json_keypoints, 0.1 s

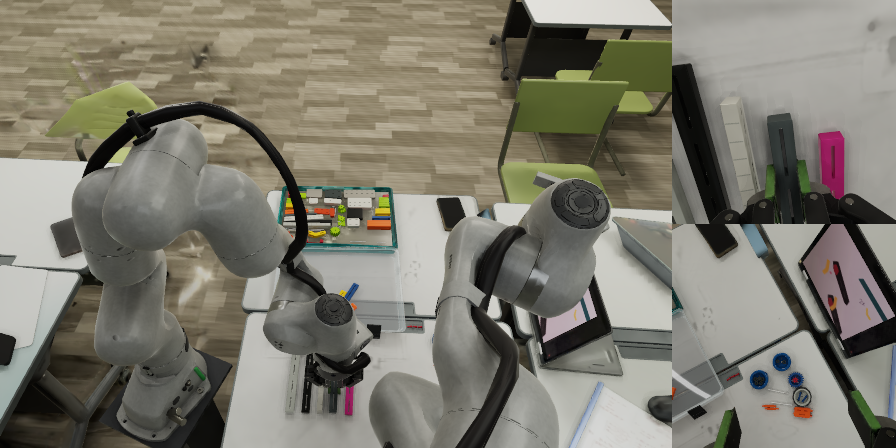R 345 -353 395, 47 3 -88, 1 -100 -2, 87. L 120 -58 20, 0 0 -100, 34 -94 0, 17. Camera -315 -249 1109, 62 27 -74, 39 -92 0
{"right": {"points": [288.3, -356.0, 500.9, 344.5, -299.1, 396.5, 345.9, -406.6, 394.1]}, "left": {"points": [119.6, -57.7, 139.5, 126.3, -75.0, 19.5, 113.4, -40.0, 19.5]}}

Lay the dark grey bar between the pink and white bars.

{"left": {"points": [120.0, -58.0, 137.5, 123.9, -67.3, 17.5, 117.0, -48.5, 17.5]}}
